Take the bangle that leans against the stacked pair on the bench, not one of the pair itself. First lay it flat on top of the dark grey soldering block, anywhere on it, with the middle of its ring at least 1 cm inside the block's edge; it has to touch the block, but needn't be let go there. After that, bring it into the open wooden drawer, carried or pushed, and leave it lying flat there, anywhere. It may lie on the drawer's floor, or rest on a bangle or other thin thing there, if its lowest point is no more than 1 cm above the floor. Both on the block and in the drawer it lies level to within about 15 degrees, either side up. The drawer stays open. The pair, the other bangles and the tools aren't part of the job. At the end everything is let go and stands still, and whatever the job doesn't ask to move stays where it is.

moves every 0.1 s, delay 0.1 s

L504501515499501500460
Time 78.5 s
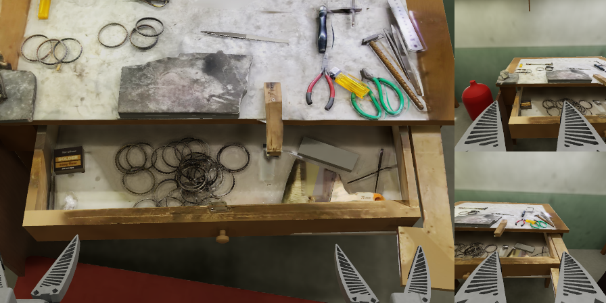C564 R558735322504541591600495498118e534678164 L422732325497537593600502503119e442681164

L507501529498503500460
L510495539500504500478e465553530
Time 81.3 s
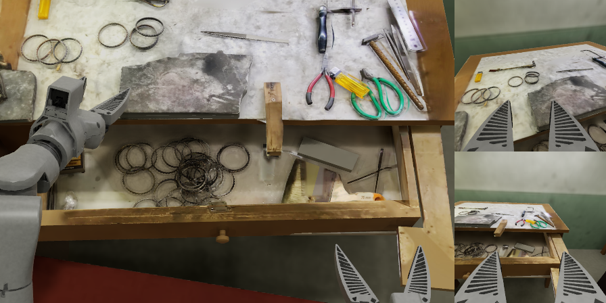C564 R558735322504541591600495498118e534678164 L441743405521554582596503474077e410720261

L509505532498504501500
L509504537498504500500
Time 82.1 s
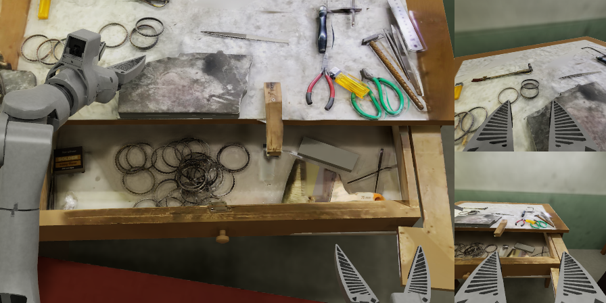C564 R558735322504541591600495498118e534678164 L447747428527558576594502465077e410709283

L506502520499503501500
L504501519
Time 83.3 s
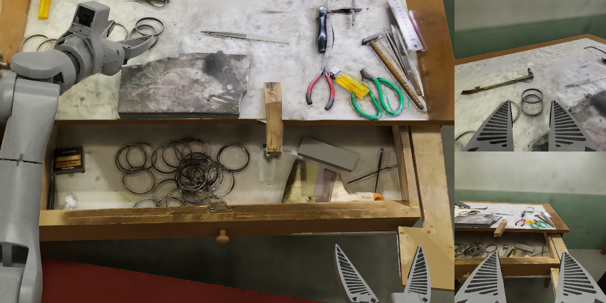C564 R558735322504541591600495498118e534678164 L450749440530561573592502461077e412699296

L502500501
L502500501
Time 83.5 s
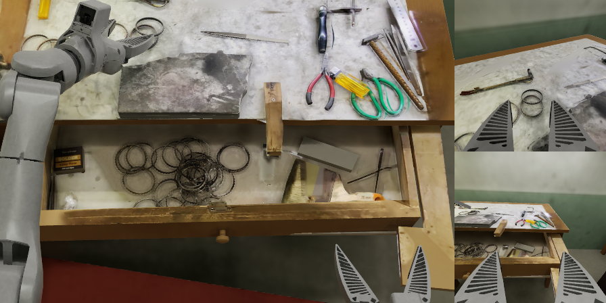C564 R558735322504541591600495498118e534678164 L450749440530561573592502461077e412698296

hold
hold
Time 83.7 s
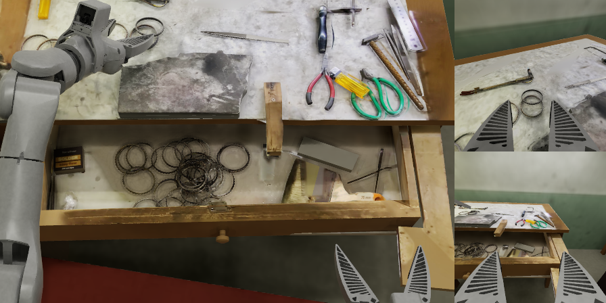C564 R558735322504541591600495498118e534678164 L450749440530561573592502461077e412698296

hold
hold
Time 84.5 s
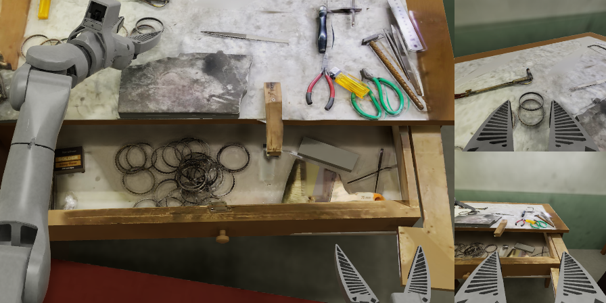C564 R558735322504541591600495498118e534678164 L454756448530561573592502461077e416691303

L508514516
L506506511
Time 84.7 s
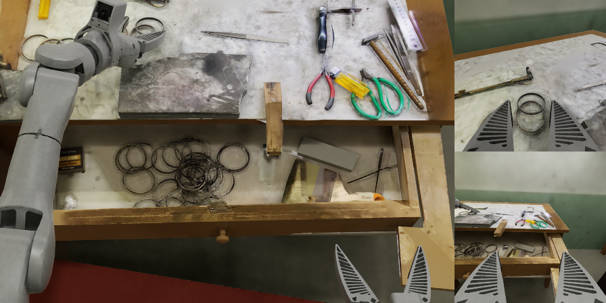C564 R558735322504541591600495498118e534678164 L455760451530561573592502460077e418686307

L503503507
L502502504
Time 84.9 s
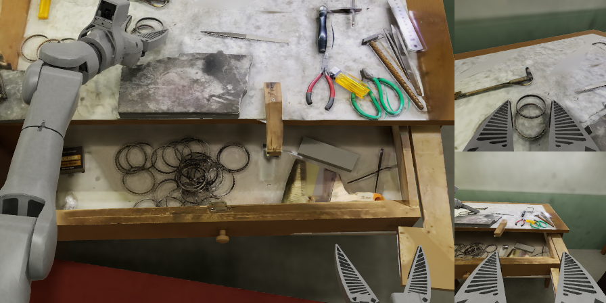C564 R558735322504541591600495498118e534678164 L456761453530561573592502460077e419681310

L501499502500501500495
L501499501500501500495e500493503
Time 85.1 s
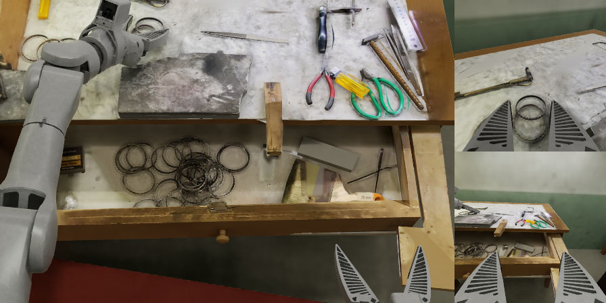C564 R558735322504541591600495498118e534678164 L456761453531561573592502460076e419680310

L501498500500501499494
L500499500500500499494
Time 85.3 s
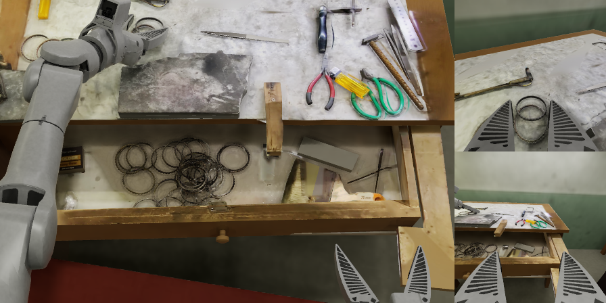C564 R558735322504541591600495498118e534678164 L456761453531561573591501460072e419679311

L499500500500500500494
L499500500500500500494
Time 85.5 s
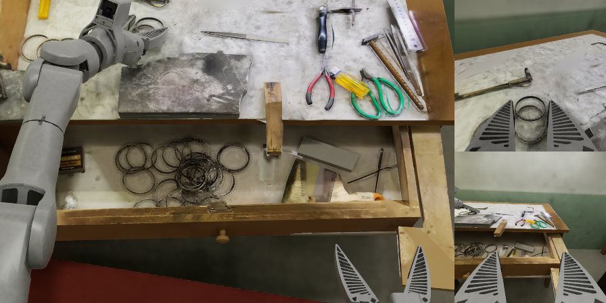C564 R558735322504541591600495498118e534678164 L457761453531561573591501460066e419679311

L499500500500500500494
L499500500500500500494
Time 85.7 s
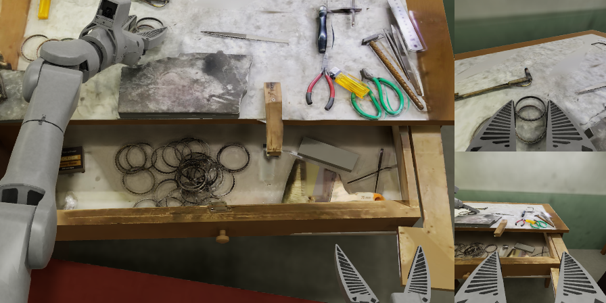C564 R558735322504541591600495498118e534678164 L456761453531561573591501460061e419679311

L500500500500500500494
L500500500500500500494
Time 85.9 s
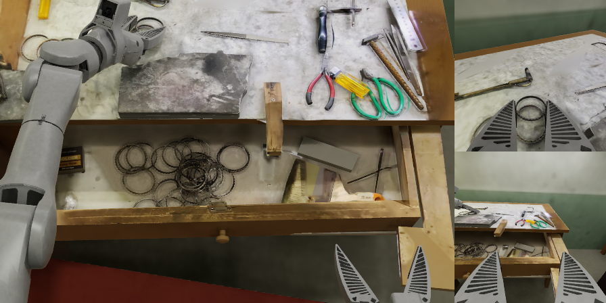C564 R558735322504541591600495498118e534678164 L456761453531561573591501460059e419679311

L500500500500500500495
L500500500500500500495
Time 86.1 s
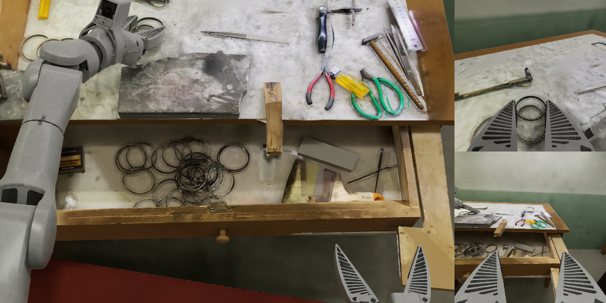C564 R558735322504541591600495498118e534678164 L456761453531561573591501460058e419679311

L500492500500500500507
L500485499
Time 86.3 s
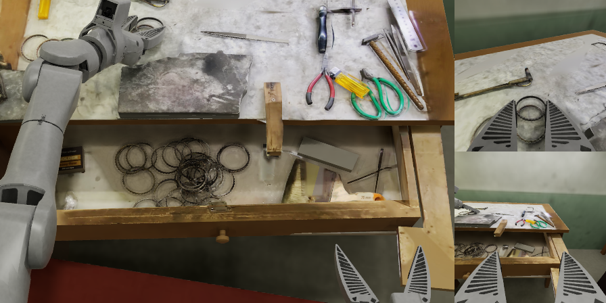C564 R558735322504541591600495498118e534678164 L456758453531561573592501460058e419681310

L499476495
L499471490
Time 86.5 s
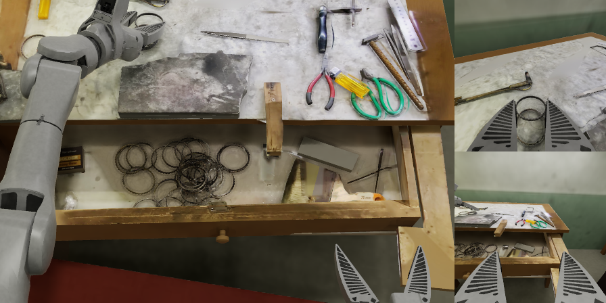C564 R558735322504541591600495498118e534678164 L457755453531561573591501460058e418684308

L499482492
L499496496
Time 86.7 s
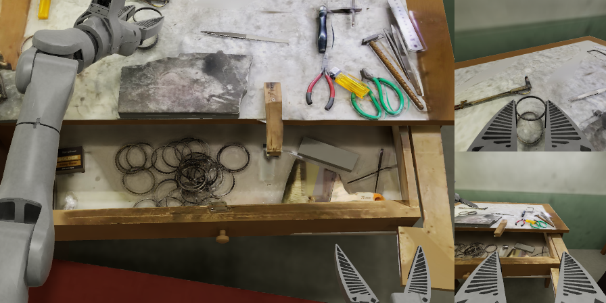C564 R558735322504541591600495498118e534678164 L456750451531561573591501460058e417686306

L499502499
hold
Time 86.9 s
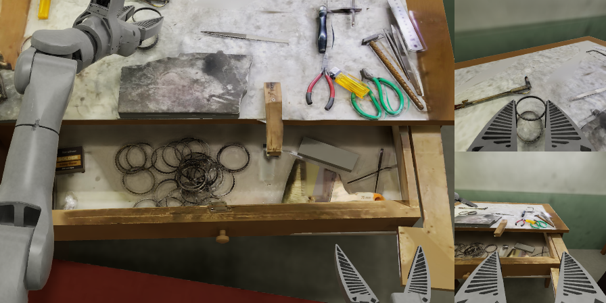C564 R558735322504541591600495498118e534678164 L456750451531561573592501460058e417687306

hold
L500500485500498500500
L500501470501496500500
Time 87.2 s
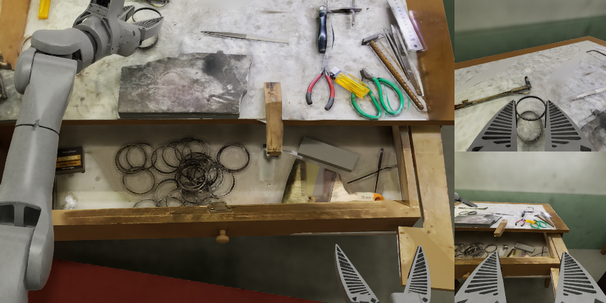C564 R558735322504541591600495498118e534678164 L456749450531560574592501460058e417691303

L500506462501495500500
L500509460500495499500
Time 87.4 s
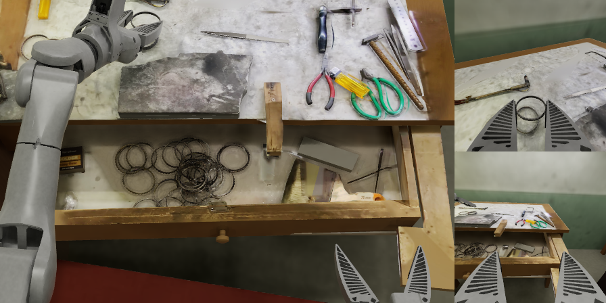C564 R558735322504541591600495498118e534678164 L456749443528559575593502464058e417699297

L502506460501495499500
L502505462501495499500
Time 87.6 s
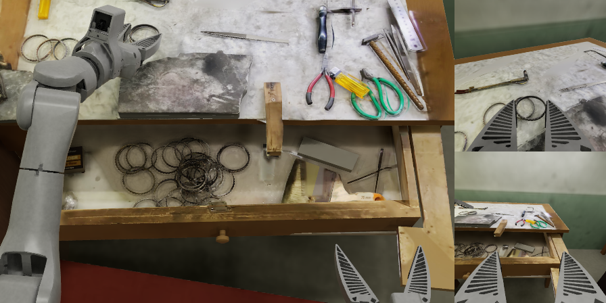C564 R558735322504541591600495498118e534678164 L456749435526558577594502467058e417706290

L502506462500495499500
L501505463501495499500
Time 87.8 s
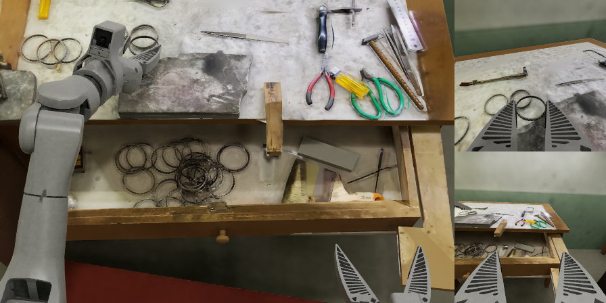C564 R558735322504541591600495498118e534678164 L456749428523558578596501470058e419712283

L502504467501496499500
L502505475
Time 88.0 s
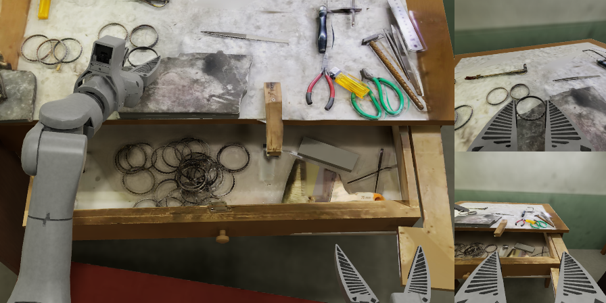C564 R558735322504541591600495498118e534678164 L456750422522557579596501473058e420716277

L501507482500498500500
L499509486
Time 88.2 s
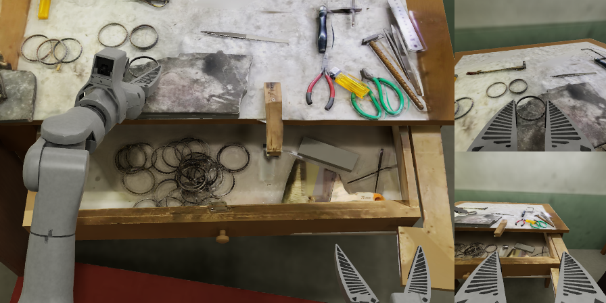C564 R558735322504541591600495498118e534678164 L456751419521557580597501474058e421718273

L501509487
L501506490
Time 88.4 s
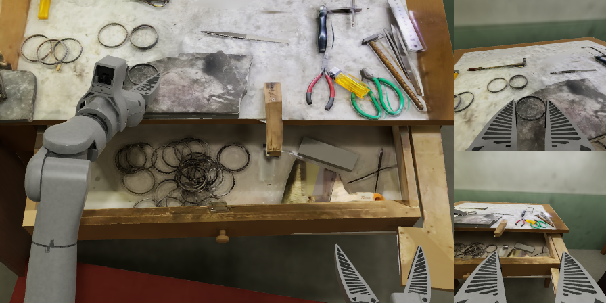C564 R558735322504541591600495498118e534678164 L456753416520557579597501475058e422719271

L500504493501499500500
L500503494e507505491
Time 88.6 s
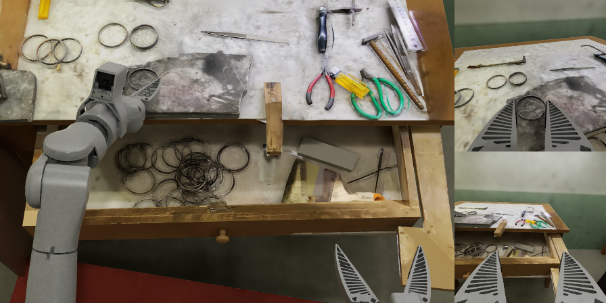C564 R558735322504541591600495498118e534678164 L456754414520557580597501475058e422720269

L501501496
L504502498
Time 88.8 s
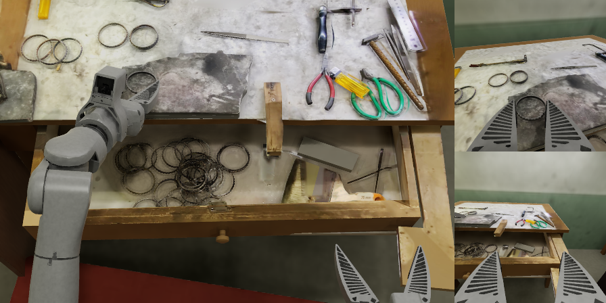C564 R558735322504541591600495498118e534678164 L456755413519557580597501476058e423721267

L502502500
L501504500
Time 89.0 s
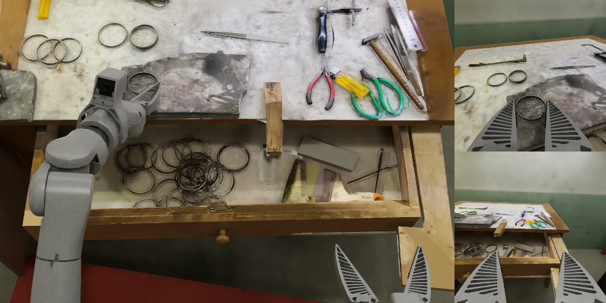C564 R558735322504541591600495498118e534678164 L456755413520556580597501476058e423721267

L501506499
L501506499
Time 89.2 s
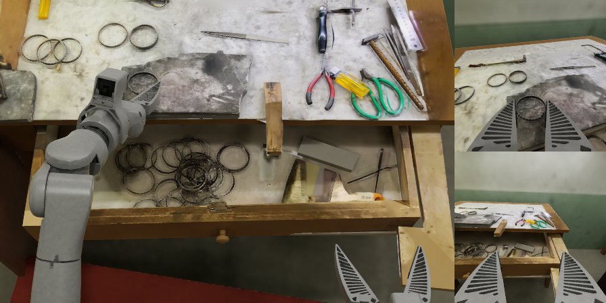C564 R558735322504541591600495498118e534678164 L456755413520556580597501475058e423721266

L501504499
L500503499
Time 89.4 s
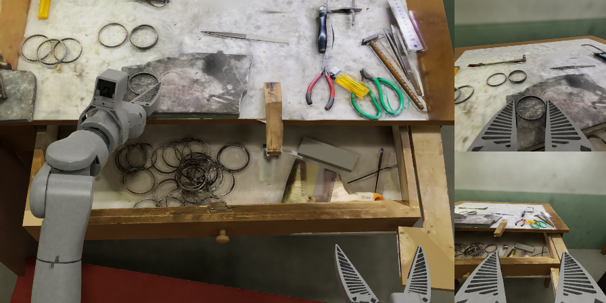C564 R558735322504541591600495498118e534678164 L456756413520556580597501475058e423721266

L500503499
L500503499
L500503499
L500503499
L500502500
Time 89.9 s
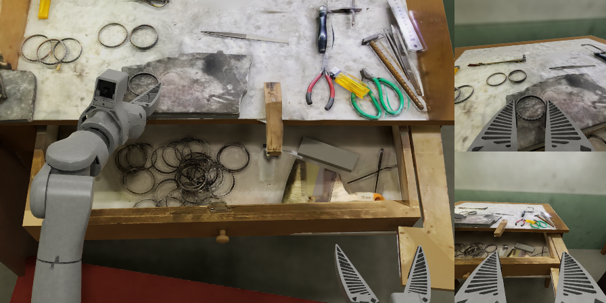C564 R558735322504541591600495498118e534678164 L456756413520556580597501475058e423721266

hold
hold
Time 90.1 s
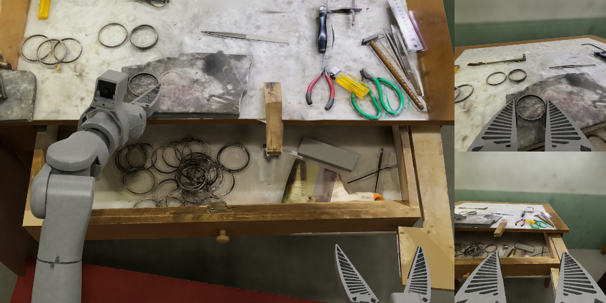C564 R558735322504541591600495498118e534678164 L456756413520556580597501476058e423722266

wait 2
L494490489499497500500
L487479479498495500500
